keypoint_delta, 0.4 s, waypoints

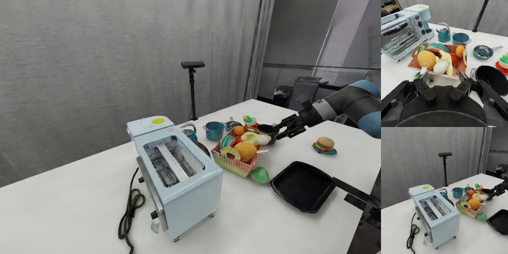R 359 345 527, -69 68 24, 40 9 91, 85. Camera 507, -2 50 87, 100 3 0

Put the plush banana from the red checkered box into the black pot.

R498507501498498499496498500
